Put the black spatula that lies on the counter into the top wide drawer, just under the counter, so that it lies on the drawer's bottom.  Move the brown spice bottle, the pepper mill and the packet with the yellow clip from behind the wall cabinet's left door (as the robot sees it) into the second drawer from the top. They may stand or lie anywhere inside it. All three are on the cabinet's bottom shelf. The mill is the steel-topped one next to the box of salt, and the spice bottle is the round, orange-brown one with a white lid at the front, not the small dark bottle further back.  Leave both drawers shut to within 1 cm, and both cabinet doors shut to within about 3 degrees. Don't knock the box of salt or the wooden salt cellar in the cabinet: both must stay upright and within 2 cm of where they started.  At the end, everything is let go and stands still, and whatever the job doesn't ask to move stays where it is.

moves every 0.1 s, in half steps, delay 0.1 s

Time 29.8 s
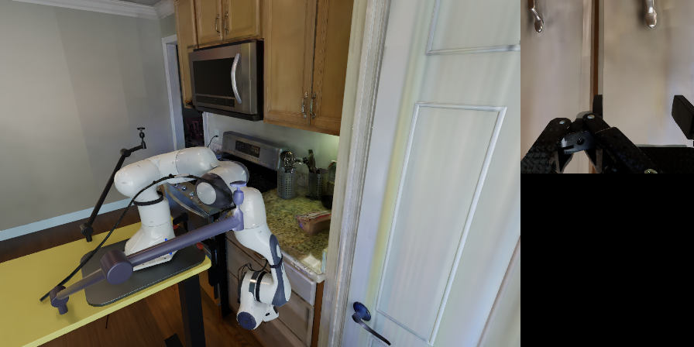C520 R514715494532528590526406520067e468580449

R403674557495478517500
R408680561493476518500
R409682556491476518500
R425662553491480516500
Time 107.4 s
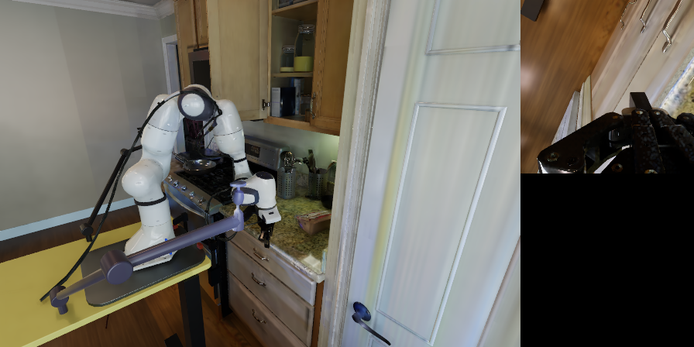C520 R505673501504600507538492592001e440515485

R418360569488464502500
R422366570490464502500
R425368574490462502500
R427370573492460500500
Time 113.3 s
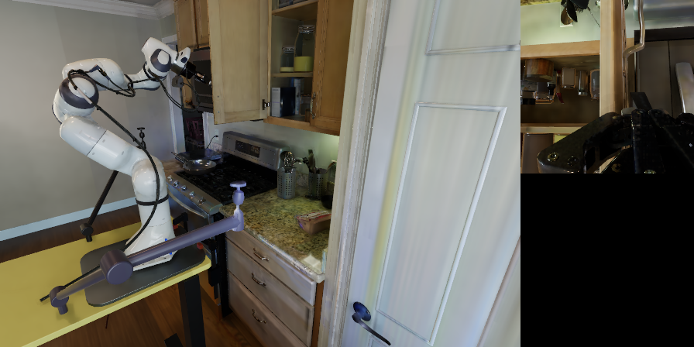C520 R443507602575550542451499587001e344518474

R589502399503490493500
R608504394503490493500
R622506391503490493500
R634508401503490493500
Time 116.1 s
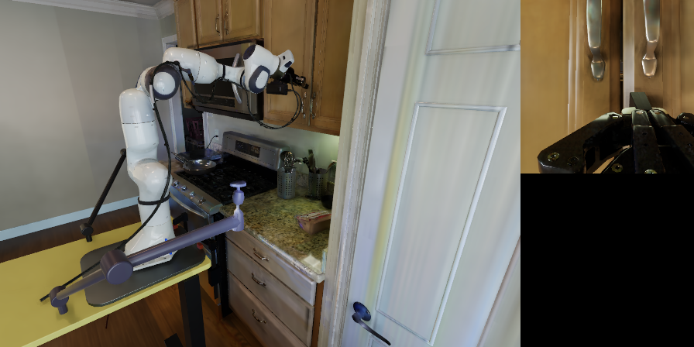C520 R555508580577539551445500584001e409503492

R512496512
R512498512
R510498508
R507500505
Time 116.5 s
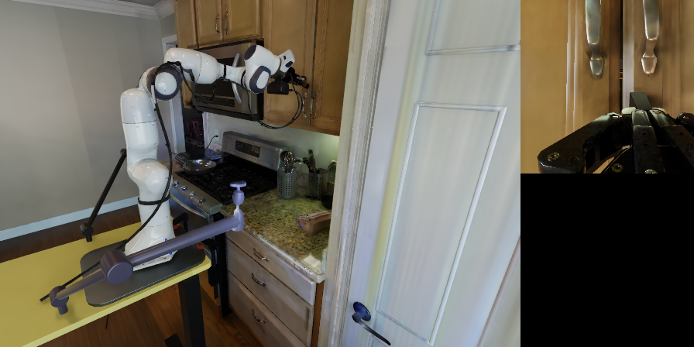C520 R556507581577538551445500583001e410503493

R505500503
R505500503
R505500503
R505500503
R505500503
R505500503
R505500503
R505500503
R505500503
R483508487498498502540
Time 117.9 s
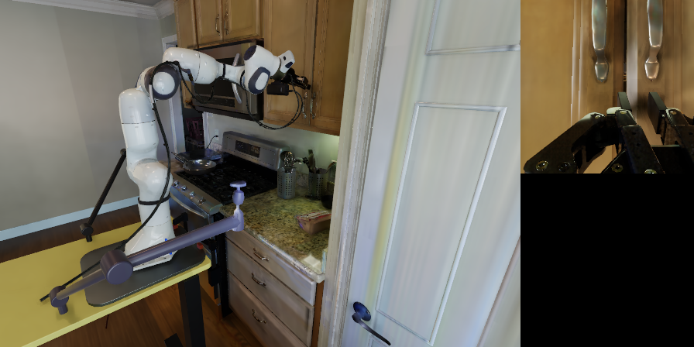C520 R554509578576539552443501582028e407502490

R349556395488486521540
R365550414489488518540
R386546435490488514535
R419540459494492509526
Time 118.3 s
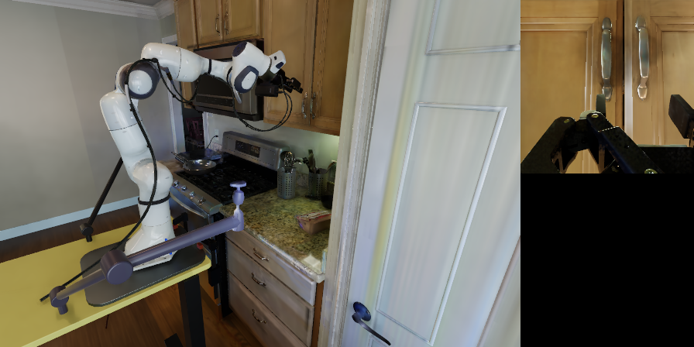C520 R540513566571546553440500580067e394501479

R444534474495494507516
R461528487495496507506
R470524492497496505500
R474518493497496505500
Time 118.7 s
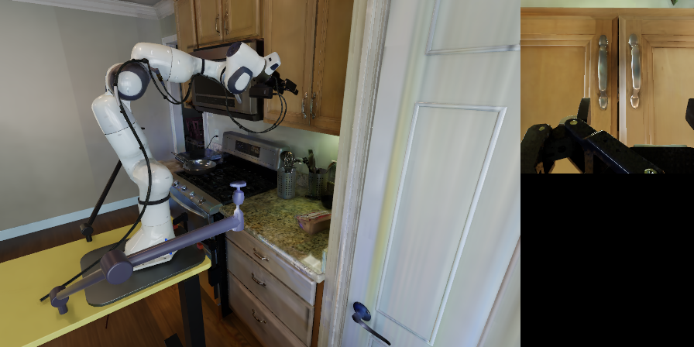C520 R535515562569548554438500579087e389501474

R474516493497498505500
R476512492
R480506494
R487502496
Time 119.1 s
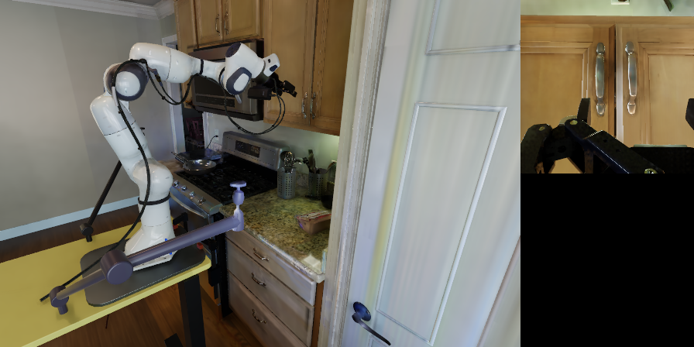C520 R532517562568550554437500578087e388501473

R494502499
hold
R504502501
R508500498
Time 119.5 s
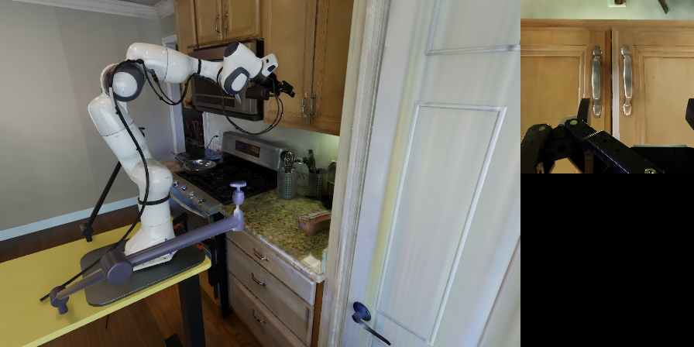C520 R531517562567550555437500578087e387502472

R508500498
R507498497
R508498498
R508500498
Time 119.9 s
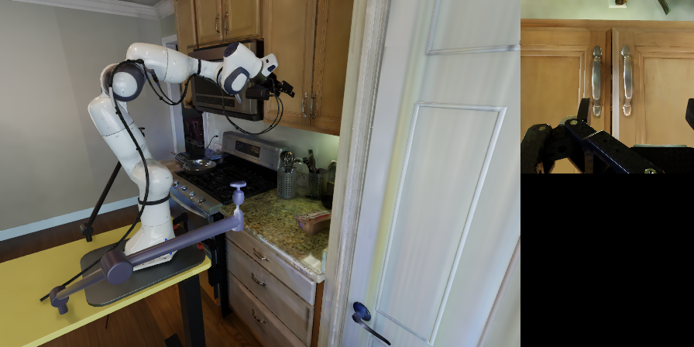C520 R531518561567550555437500578087e387502472

R506500501
R505500503
R505498503
R505496503
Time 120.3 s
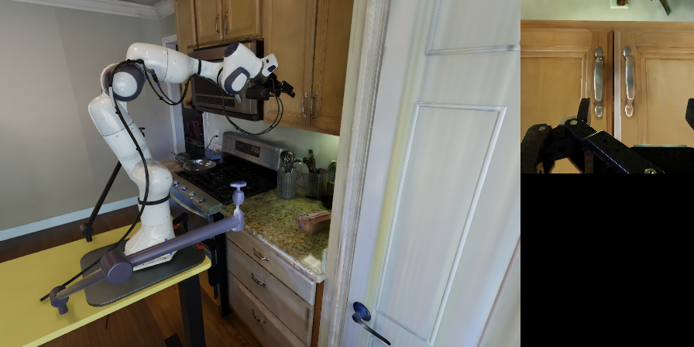C520 R531518561567550554437500578087e387501472

R504496501
R504496501
R502496502
hold
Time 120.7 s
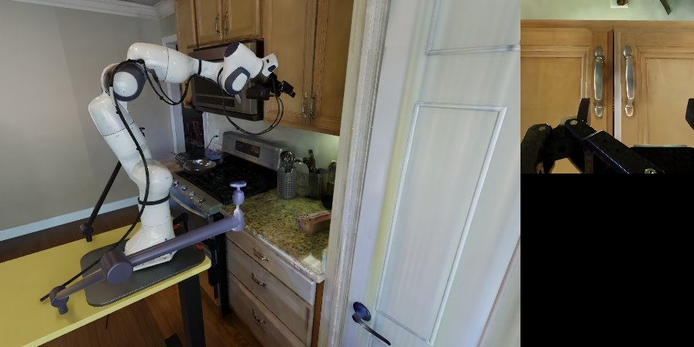C520 R531518561568550554438500578087e387501472

hold
hold
hold
hold
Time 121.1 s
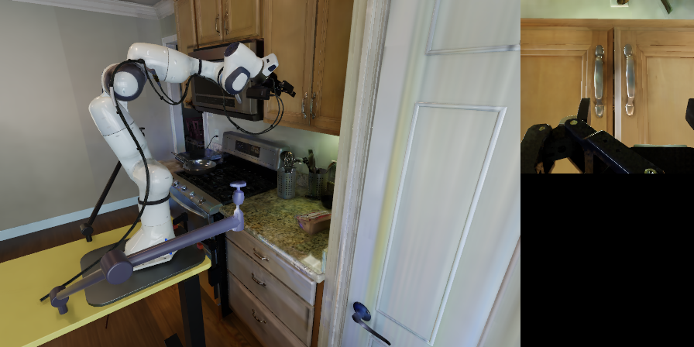C520 R532517562568550554438500578087e387501472

hold
hold
hold
hold
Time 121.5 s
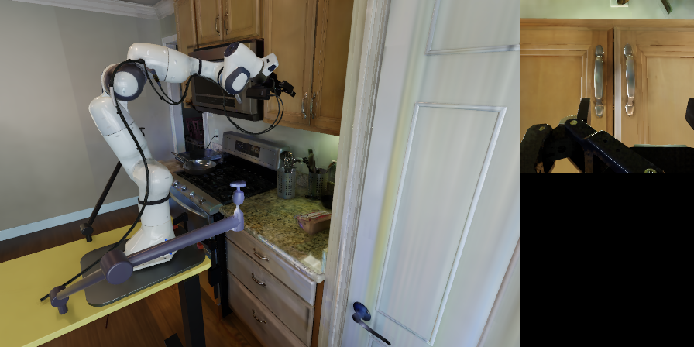C520 R532517562568550554438500578087e387501472

hold
hold
hold
hold
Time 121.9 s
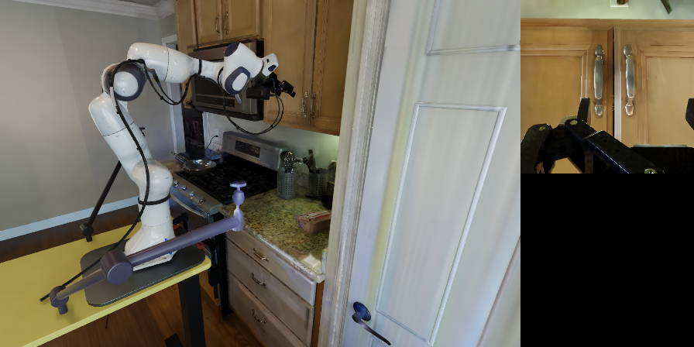C520 R532517562568550554438500578087e387501472

done
